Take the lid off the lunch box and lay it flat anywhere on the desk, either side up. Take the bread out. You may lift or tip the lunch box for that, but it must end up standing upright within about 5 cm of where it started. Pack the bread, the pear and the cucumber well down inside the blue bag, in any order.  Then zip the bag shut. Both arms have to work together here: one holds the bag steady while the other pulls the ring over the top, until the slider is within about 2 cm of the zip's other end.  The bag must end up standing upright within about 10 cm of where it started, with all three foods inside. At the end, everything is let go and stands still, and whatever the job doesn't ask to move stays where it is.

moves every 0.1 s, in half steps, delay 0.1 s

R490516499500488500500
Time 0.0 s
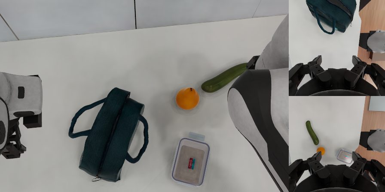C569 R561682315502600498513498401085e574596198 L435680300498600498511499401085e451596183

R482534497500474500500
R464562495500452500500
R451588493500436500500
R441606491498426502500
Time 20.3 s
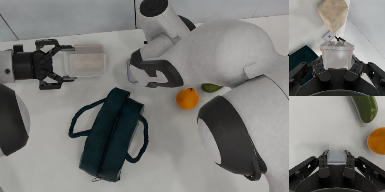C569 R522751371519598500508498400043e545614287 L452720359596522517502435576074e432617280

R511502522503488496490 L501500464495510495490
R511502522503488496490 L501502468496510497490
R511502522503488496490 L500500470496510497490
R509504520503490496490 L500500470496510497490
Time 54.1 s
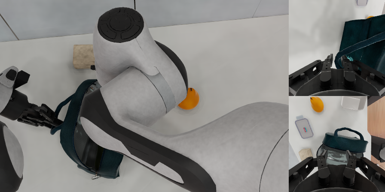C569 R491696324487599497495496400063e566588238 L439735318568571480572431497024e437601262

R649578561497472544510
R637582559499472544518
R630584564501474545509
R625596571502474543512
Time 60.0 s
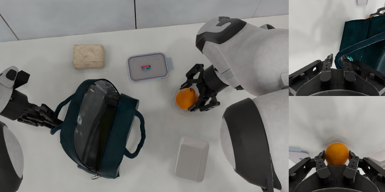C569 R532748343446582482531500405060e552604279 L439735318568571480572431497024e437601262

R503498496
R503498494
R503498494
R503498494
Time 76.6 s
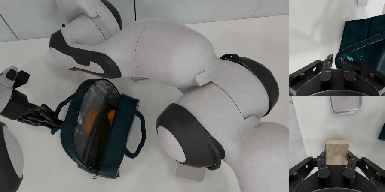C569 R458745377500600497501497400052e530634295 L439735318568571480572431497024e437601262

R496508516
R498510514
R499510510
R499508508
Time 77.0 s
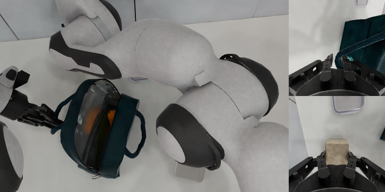C569 R458745378500600499502499400052e530634295 L439735318568571480572431497024e437601262

R499506508
R499506508
R499506508
R499506508
R499506508
R499506506
R499506504
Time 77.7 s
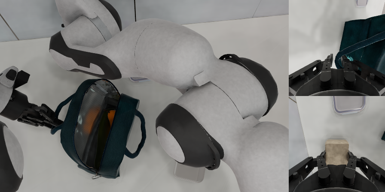C569 R458745379500600500503500400052e530635295 L439735318568571480572431497024e437601262

R500504502
R500504502
R500504502
R500504500
R502504500
R502504500
R502504500
R502504500
R502504500
R502504500
R502474498
R502442498
R503388490500492500490
R507338479500482500490
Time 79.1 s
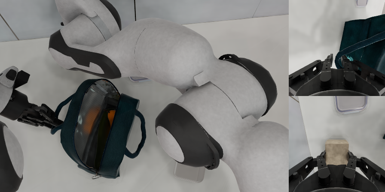C569 R457742381500600501503501400052e530633294 L439735318568571480572431497024e437601262

R512302459502458502490
R519286442501436504490
R531296416503424505490
R542312393504418503490
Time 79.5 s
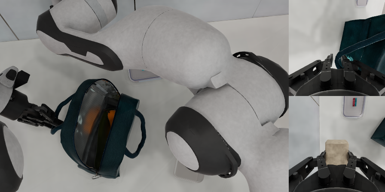C569 R455714379496600504527505404052e535621288 L439735318568571480572431497024e437601262

R551338364504416503490
R556358343504414503490
R562386317504414503490
R564408299503416505490
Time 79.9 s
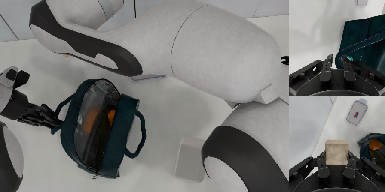C569 R457691364492599506565510425052e545605275 L439735318568571480572431497024e437601262

R570440288505416505490
R575464283507418505490
R579502285509424505490
R580530291510430503490
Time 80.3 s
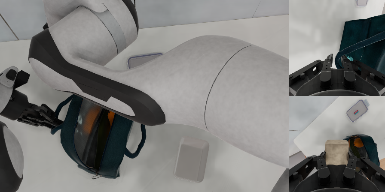C569 R460682337485599503590515460052e553593254 L439735318568571480572431497024e437601262

R575582335508454503490
R567622377506474501490
R556654419502490500490
R545670444
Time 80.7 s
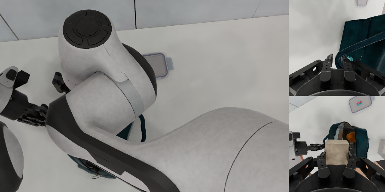C569 R466695318484599505596517479052e557589240 L439735318568571480572431497024e437601262

R537664453
R529656454
R526642449
R525630443
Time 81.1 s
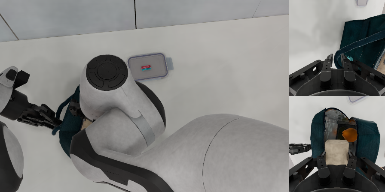C569 R469715313483598505596518479052e554590245 L439735318568571480572431497024e437601262

R524600447
R523576455
R523544467
R521522479
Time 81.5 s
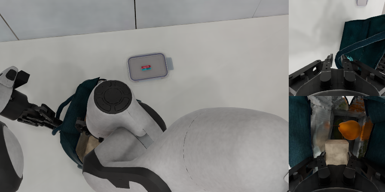C569 R470730308482598503596518481052e551593254 L439735318568571480572430497024e437601262

R523510483
R522506485
R522506485
R522506485
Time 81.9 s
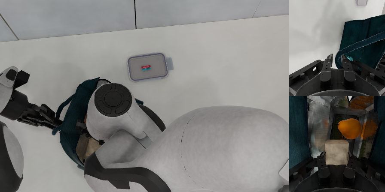C569 R470731307482598503596518481052e550593255 L439735318568571480572430497024e437601262

R522506485
R522506485
R522504487
R520502489
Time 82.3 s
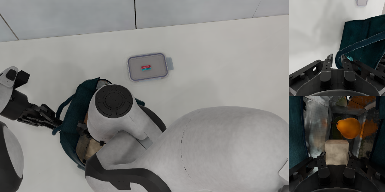C569 R471732306483598503596517480052e550593255 L439735318568571480572430497024e437601262

R513496494
R510492498
R508490499
R508490499
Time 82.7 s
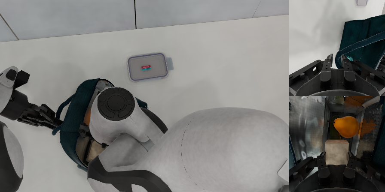C569 R472733306483599503596517479052e550593255 L439735318568571480572430497024e437601262

R508490499
R508490499
R508490499
R506492499
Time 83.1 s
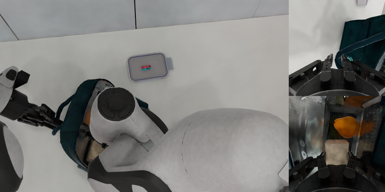C569 R472732306483599503596517479052e550593254 L439735318568571480572430497024e437601262

R505496497
R503498496
hold
hold
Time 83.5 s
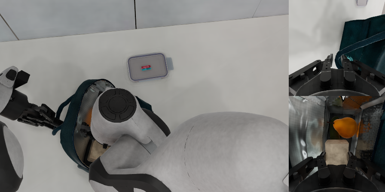C569 R473731306483599504596517479052e551592253 L439735318568571480572430497024e437601262

hold
hold
hold
R500502498500500500514
R500502500500500500514
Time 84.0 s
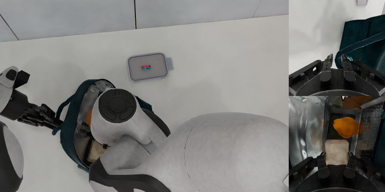C569 R473731306483599504596517479052e551592253 L439735318568571480572430497024e437601262

R500502500500500500514
R500502500500500500510
hold
hold
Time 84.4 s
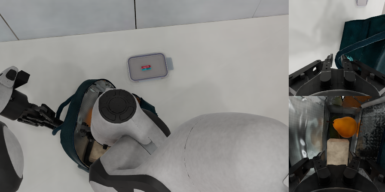C569 R473731305483599504596517479066e551592253 L439735318568571480572430497024e437601262

hold
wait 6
R497470506
R494442511
R494414515
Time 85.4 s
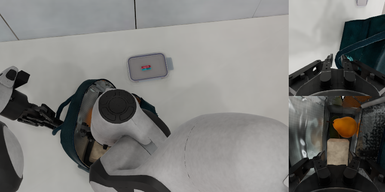C569 R473730306484599504596517480066e552592251 L439735318568571480572430497024e437601262

R494416515
R493408509
R492406501
R489400494495494503500
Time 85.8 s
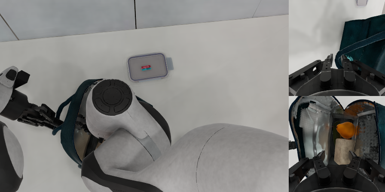C569 R472720308485599506596516478066e554590244 L439735318568571480572430497024e437601262

R489420494495494503500
R483420475491494505500
R482422459487496506500
R478418446485496506500
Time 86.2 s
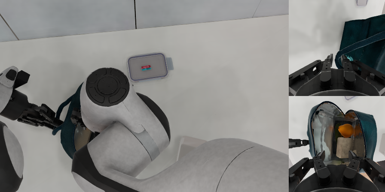C569 R472708307485599506596516477066e558589235 L439735318568571480572430497024e437601262

R476440428478496509484 L509492497498498500505
R477464412472496512484 L515480492498498500505
R476486401466498513485 L522470489498496500500
R483498427472496510500 L522470487
